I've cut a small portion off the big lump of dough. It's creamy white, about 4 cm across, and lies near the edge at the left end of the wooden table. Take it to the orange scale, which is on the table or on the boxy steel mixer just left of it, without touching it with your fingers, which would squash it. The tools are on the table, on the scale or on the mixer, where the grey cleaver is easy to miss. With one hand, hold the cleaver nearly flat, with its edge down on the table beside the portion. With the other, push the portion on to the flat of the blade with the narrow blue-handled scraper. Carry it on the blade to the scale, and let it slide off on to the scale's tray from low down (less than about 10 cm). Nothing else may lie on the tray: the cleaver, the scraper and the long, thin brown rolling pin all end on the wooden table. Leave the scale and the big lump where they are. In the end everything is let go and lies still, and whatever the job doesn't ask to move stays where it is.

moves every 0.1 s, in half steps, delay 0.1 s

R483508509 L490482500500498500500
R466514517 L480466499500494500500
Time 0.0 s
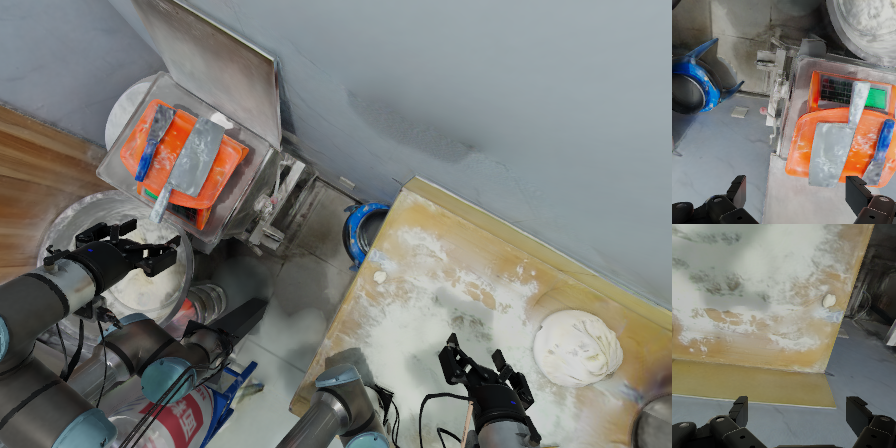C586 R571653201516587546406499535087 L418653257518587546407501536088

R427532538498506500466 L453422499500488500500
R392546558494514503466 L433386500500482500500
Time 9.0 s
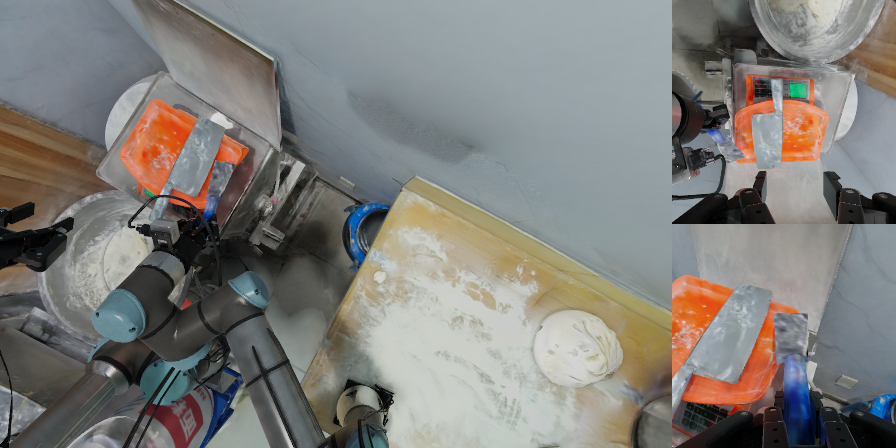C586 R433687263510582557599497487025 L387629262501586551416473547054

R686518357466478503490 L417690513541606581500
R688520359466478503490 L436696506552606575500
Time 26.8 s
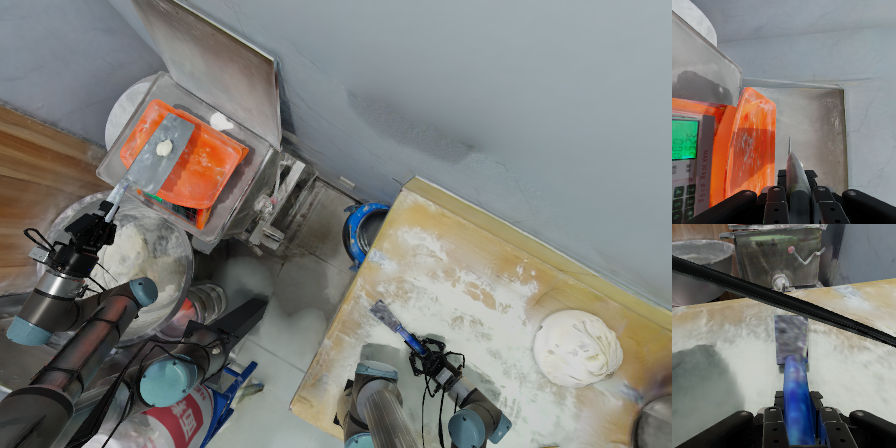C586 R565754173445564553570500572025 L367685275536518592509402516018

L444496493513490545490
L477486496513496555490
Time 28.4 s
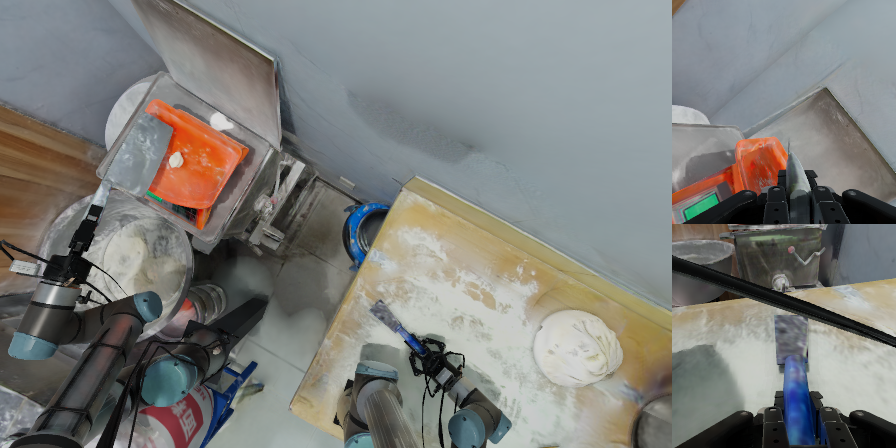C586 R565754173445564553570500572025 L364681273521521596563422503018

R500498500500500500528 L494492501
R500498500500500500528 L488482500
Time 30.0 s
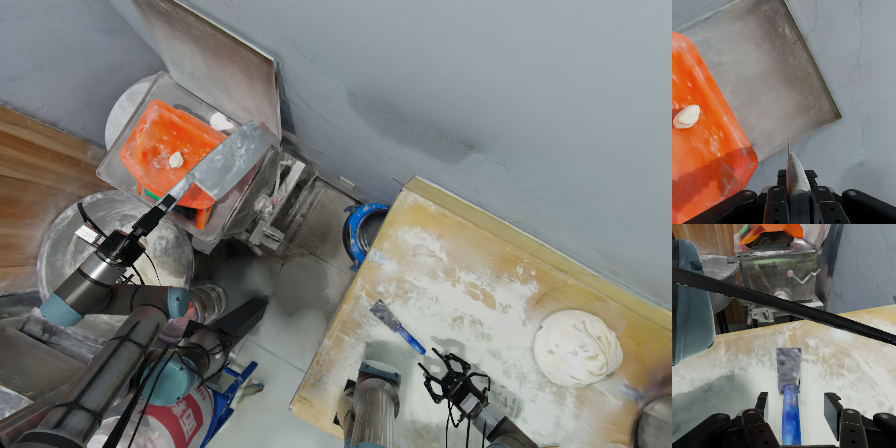C586 R571728168445564553570500572053 L417680278563518575544411485018

L713596475487536480490
L709600467485536480490
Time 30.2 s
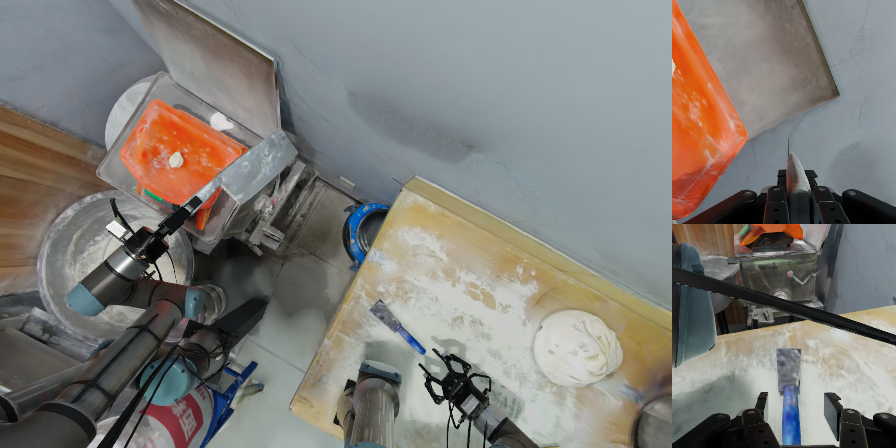C586 R571728168445564553570500572053 L426684277568518571540410484018

L706604457485534480490
L703608452485532482490
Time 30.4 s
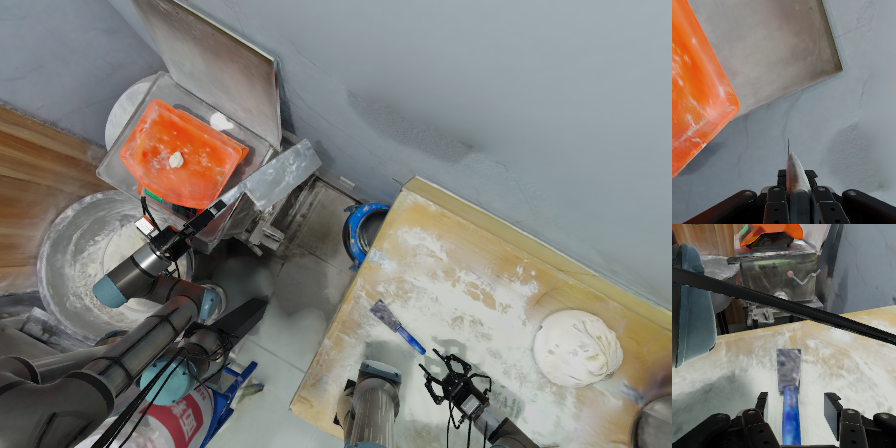C586 R571727167445564553570500572053 L439690276574517565535408484018

L699610442485530482490
L697612437485530482490
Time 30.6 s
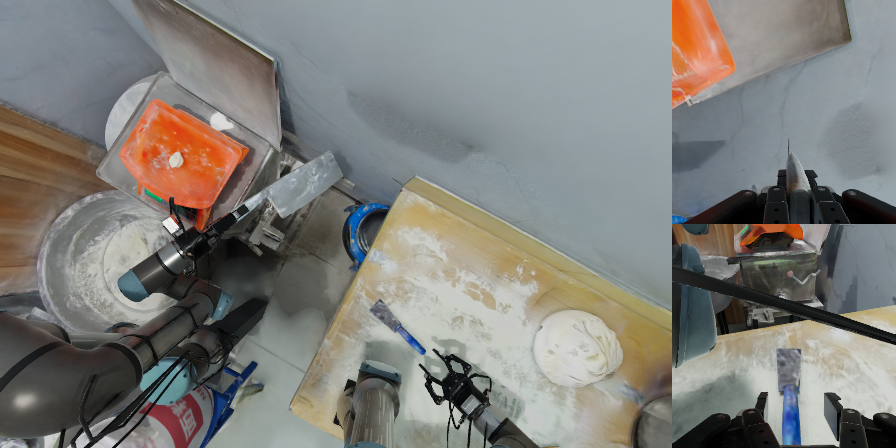C586 R571727167445564553570500572053 L451696273579516559530406485018

L693614427485528482490
L688616420483528482490
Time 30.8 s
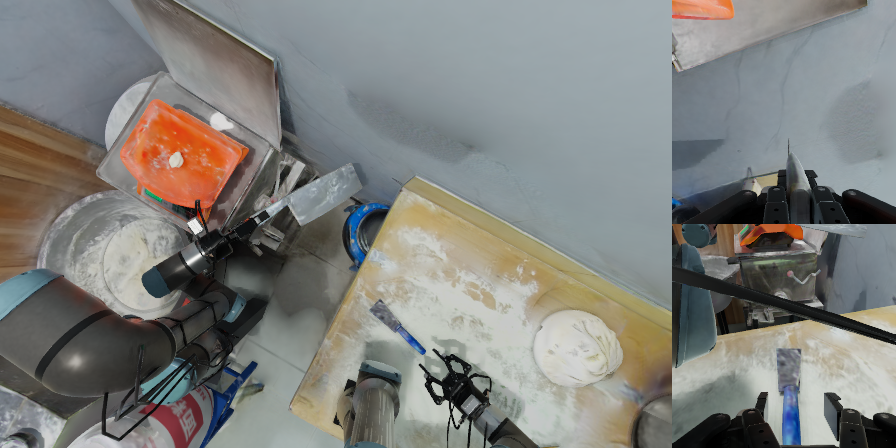C586 R571727167445564553570500572053 L466705268584514553525404487018

L682616411483526482490
L679618405483526484490
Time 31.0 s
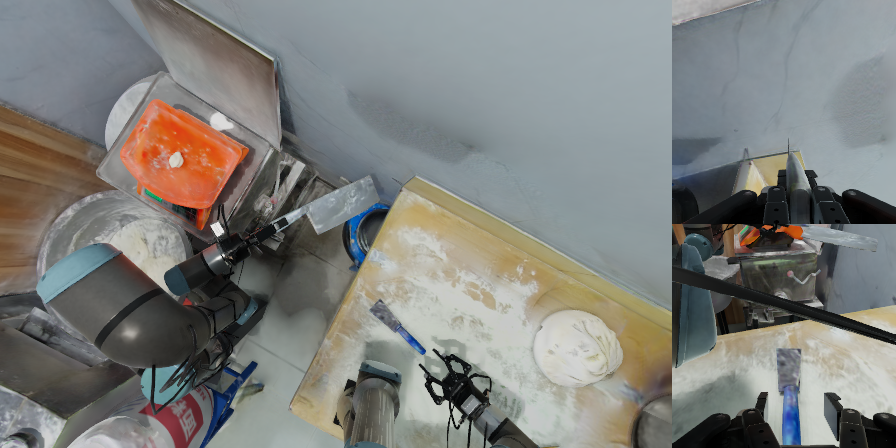C586 R571727167445564553570500572053 L475710265586513549522403488018

L672620396483524484490
L669620390483524484490
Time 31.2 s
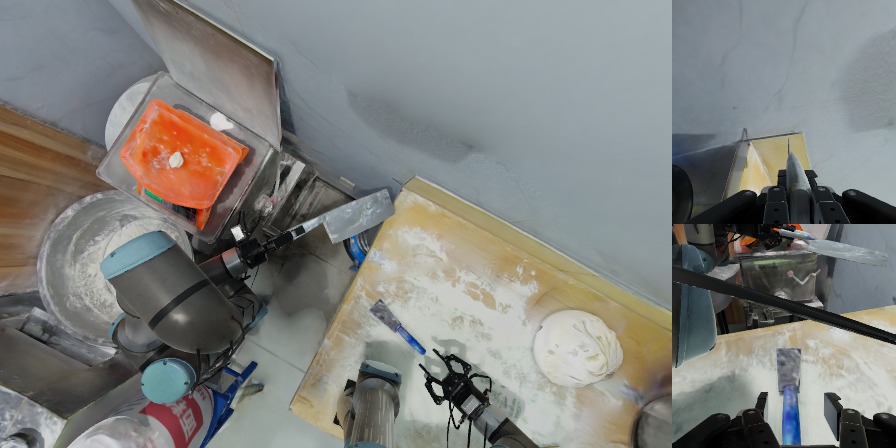C586 R571727167445564553570500572053 L488719258590512542517402491018

L662622381483522484490
L655624376483522484490
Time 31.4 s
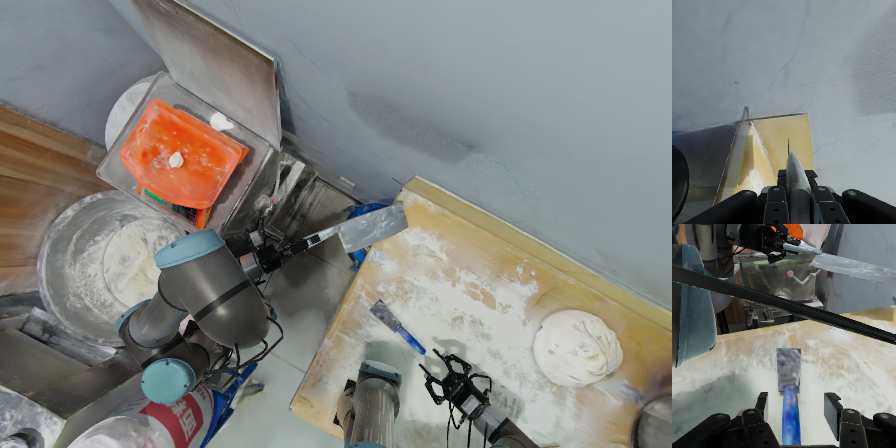C586 R571727167445564553570500572053 L499726252592510537514401493018

L641628379485520484490
L629632382486520486490
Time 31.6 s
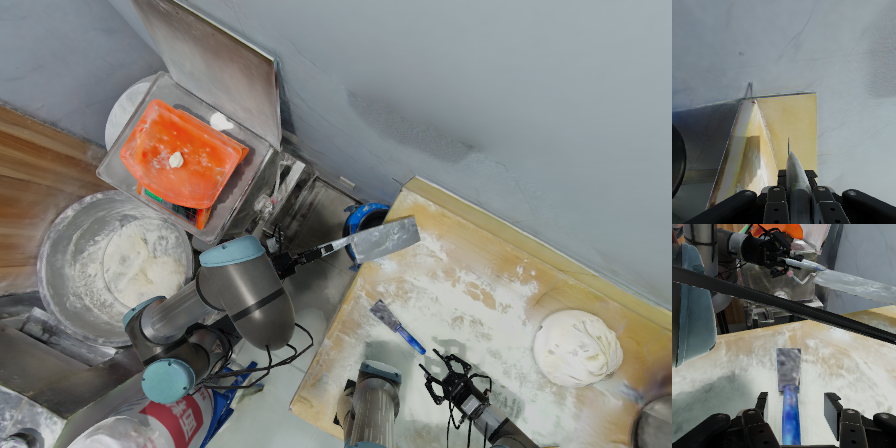C586 R571727167445564553570500572053 L508733244594508533510401496018

L600626403488516488490
L575616425491512491490
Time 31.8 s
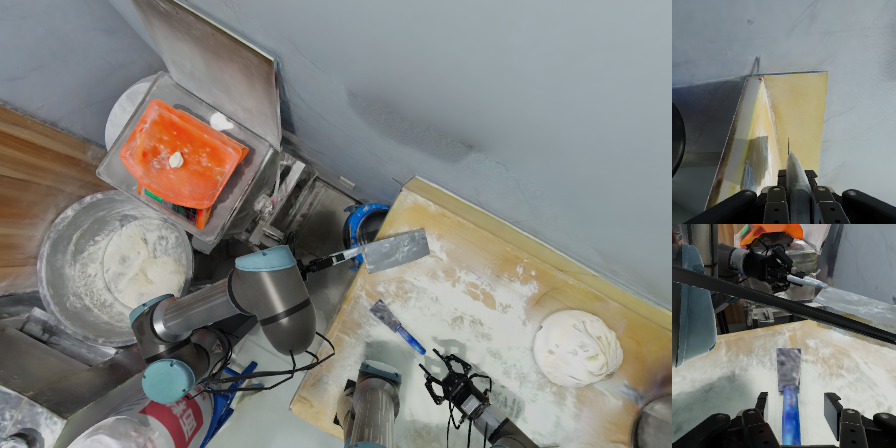C586 R571727167445564553570500572053 L516741237596506529507400499018

L547592452495506493490
L526572472497504496490
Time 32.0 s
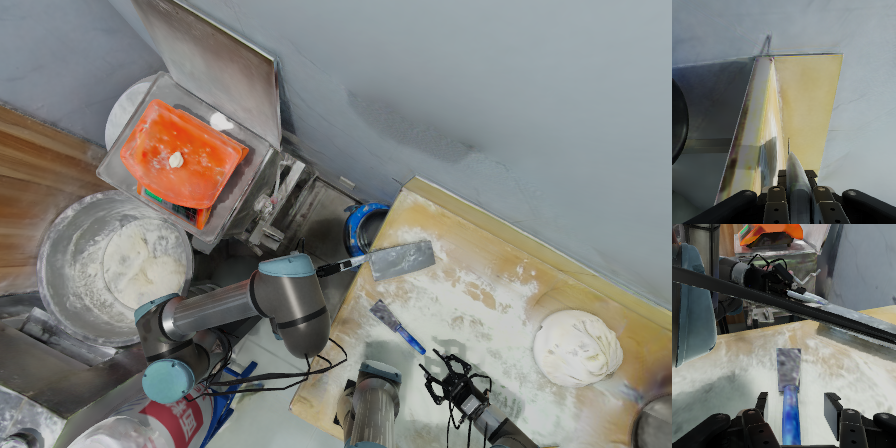C586 R571727167445564553570500572053 L519746234596506527506400500018

L512548486498502498516
L505530493500500498516
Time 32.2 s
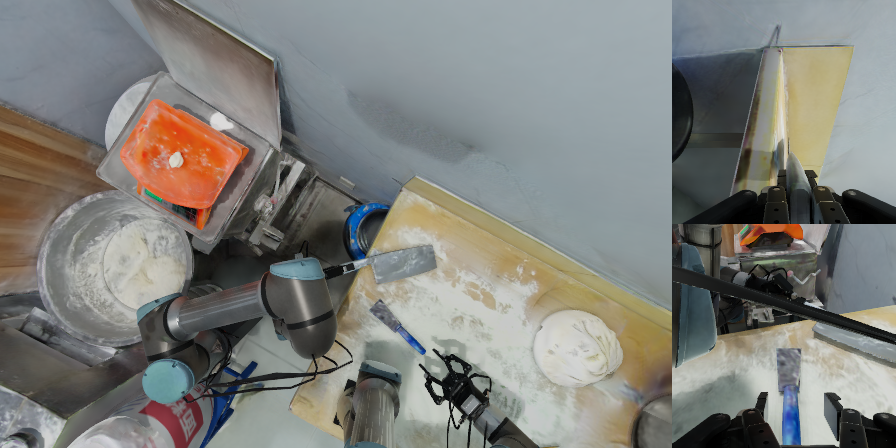C586 R571727167445564553570500572053 L521751232596505526505400500018

L497516496500500498516
L493508497500500498516
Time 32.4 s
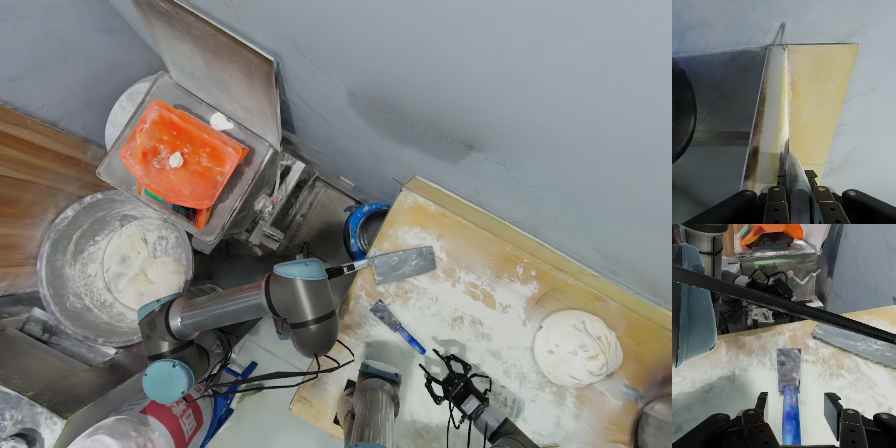C586 R571728167445564553570500572053 L522753232597505526505400501019

L470504491500500500513
L451502485
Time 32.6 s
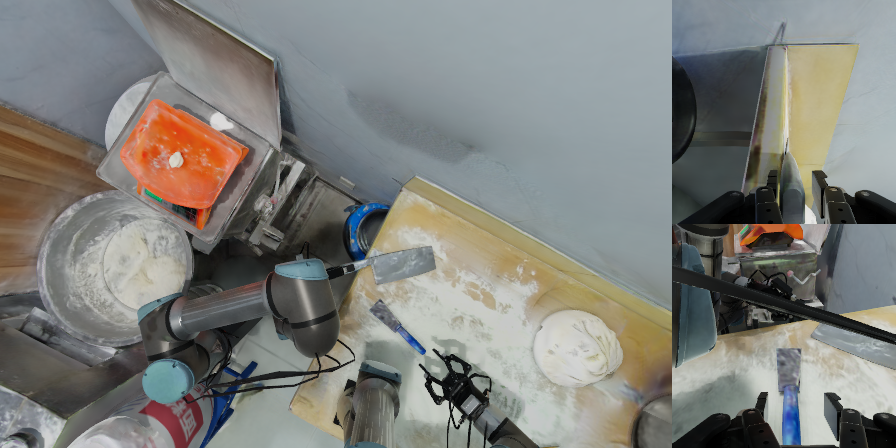C586 R571728167445564553570500572053 L521753231597504526504400500034

L426500479497500507500
L409498476496500511500
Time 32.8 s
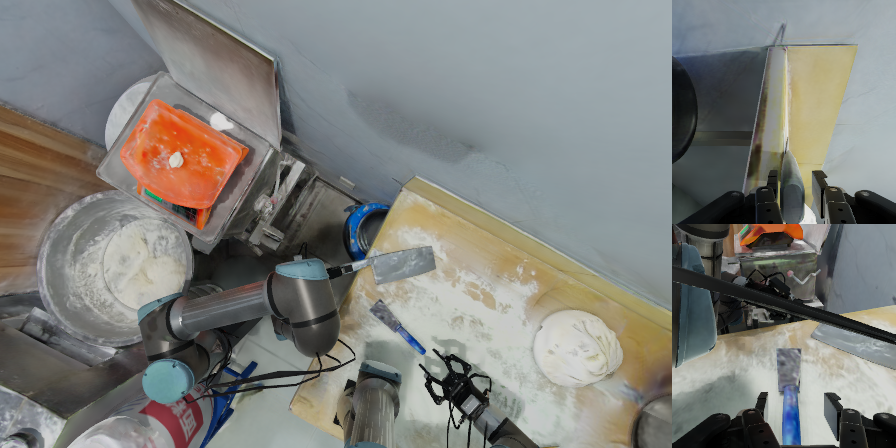C586 R571728167445564553570500572053 L518753230597504526504400500034

L418492479491502530500
L432486482485502549500
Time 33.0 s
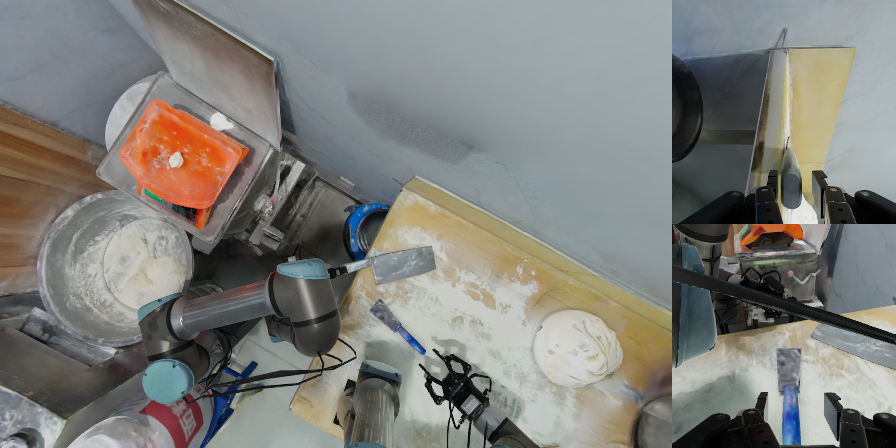C586 R571728167445564553570500572053 L512753229596507526507400501034

L460480490481506570500
L479476497479508586500
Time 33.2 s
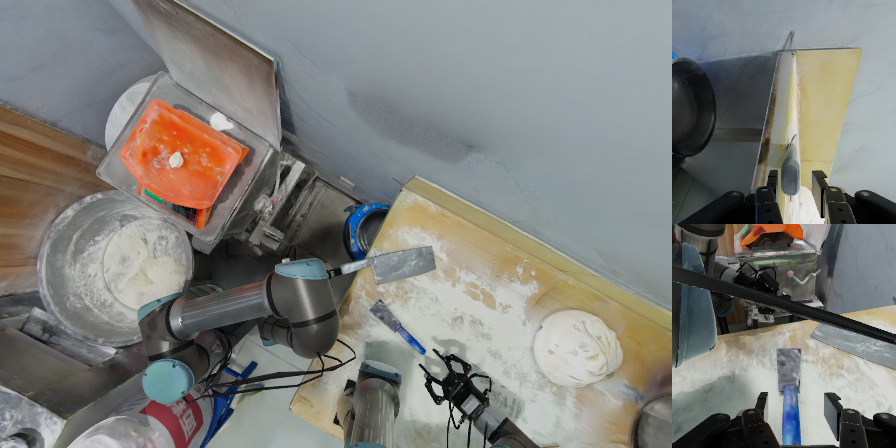C586 R571727167445564553570500572053 L509752228595519525518402504034

L504478501482514582500
L519482503485518571500
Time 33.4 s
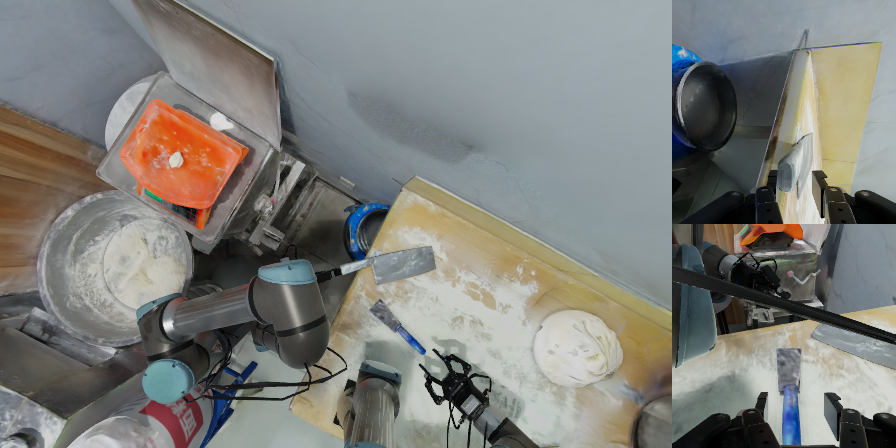C586 R571727167445564553570500572053 L510750228591536522536407508034

L537488506490516550500
L554492510493514532500
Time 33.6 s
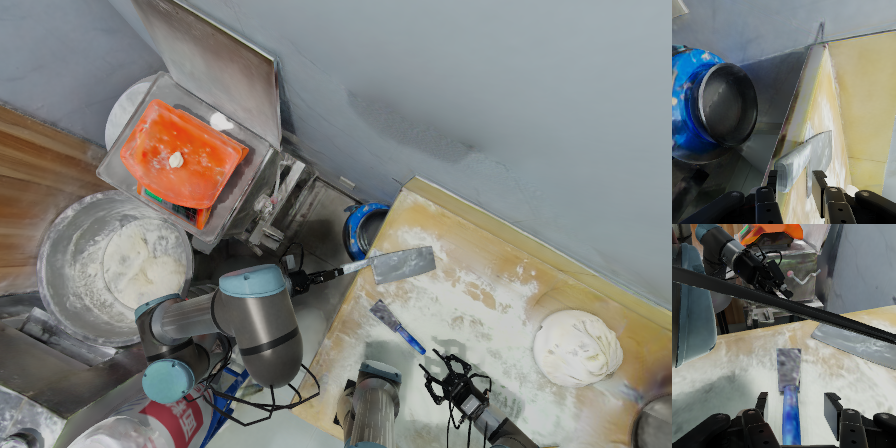C586 R571727167445564553570500572053 L511750228586547518546412509034

L569494511495508517500
L581496514497504507500
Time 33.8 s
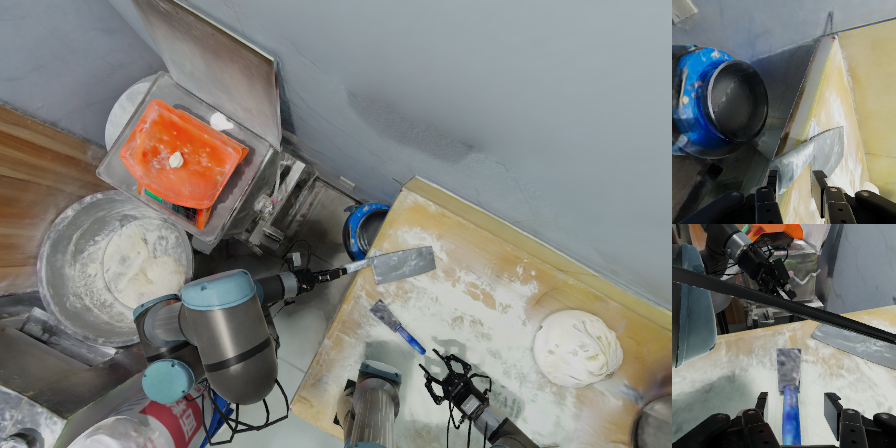C586 R571727167445564553570500572053 L514749229582555514554416508034

L585498515
L589498514
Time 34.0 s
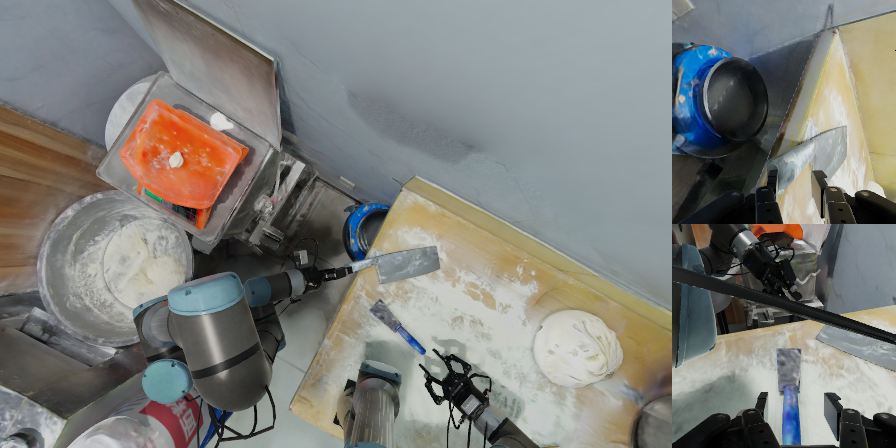C586 R571727167445564553570500572053 L518749229582556513555417509034

L589498514
L587498515
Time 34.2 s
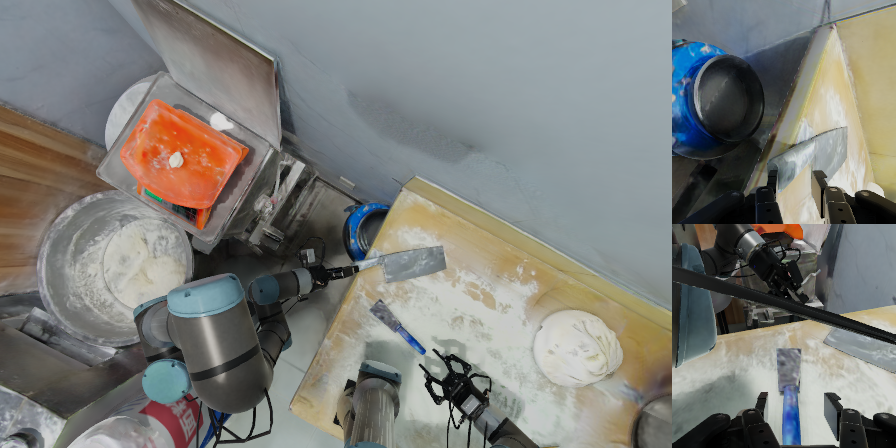C586 R571727167445564553570500572053 L524749230582556513555417509034

L575500513
L560500511
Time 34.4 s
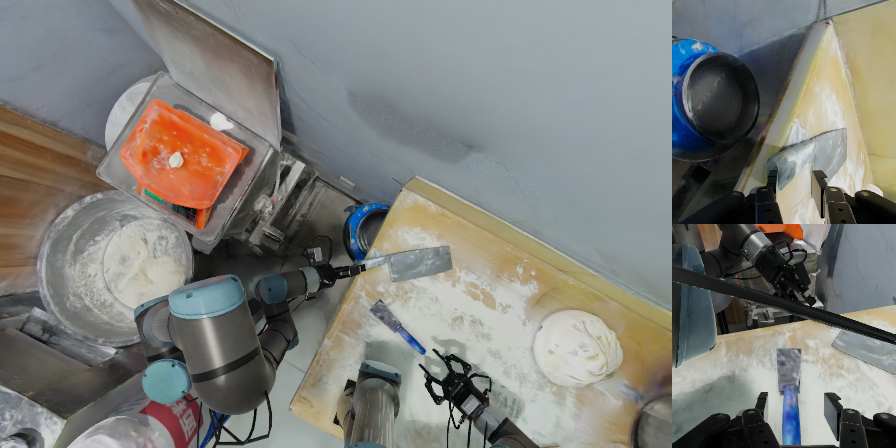C586 R571727167445564553570500572053 L530749231582556513555417509034

L542502508
L525502504
